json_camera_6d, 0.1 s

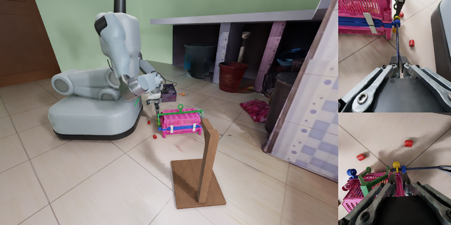R -91 22 1178, 5 85 52, -13 -51 85, 13. L -108 -29 1314, 2 97 -23, -99 -1 -16, 8. Camera 712, 0 -87 -49
{"right": {"position": [-0.091, 0.022, 1.178], "rotation": [-0.990, 0.116, -0.087, -0.134, -0.508, 0.851], "gripper": 0.013}, "left": {"position": [-0.108, -0.029, 1.314], "rotation": [0.156, -0.234, -0.960, -0.988, -0.013, -0.157], "gripper": 0.008}}

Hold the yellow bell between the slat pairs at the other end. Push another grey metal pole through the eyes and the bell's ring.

{"right": {"position": [-0.088, -0.006, 1.158], "rotation": [-0.988, 0.126, -0.089, -0.141, -0.507, 0.850], "gripper": 0.013}, "left": {"position": [-0.108, -0.029, 1.314], "rotation": [0.154, -0.235, -0.960, -0.988, -0.012, -0.156], "gripper": 0.000}}
